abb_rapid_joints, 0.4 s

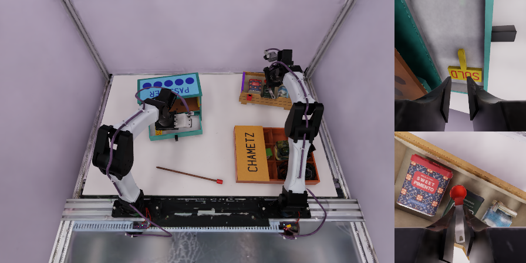R joints -2 140 128 -41 -7 -16, 599 -309 94, 62 11 -78, 27 -96 8, 13. L joints -19 101 72 -45 0 71, 363 214 81, 27 -9 -96, -96 -1 -27, 26. Camera -159 29 954, 49 3 -87, 1 -100 -2
T_ROB_R: MoveAbsJ [-2.1,139.8,128.5,-40.5,-7.1,-16.4], vmax, fine, tool0;
T_ROB_R: g_MoveTo 13.5;
T_ROB_L: MoveAbsJ [-19.4,100.7,72.0,-44.6,-0.1,71.3], vmax, fine, tool0;
T_ROB_L: g_MoveTo 25.5;

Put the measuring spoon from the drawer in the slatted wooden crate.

T_ROB_R: MoveAbsJ [-2.9,141.9,131.1,-41.4,-6.9,-15.7], vmax, fine, tool0;
T_ROB_R: g_MoveTo 0.0;
T_ROB_L: g_MoveTo 25.7;
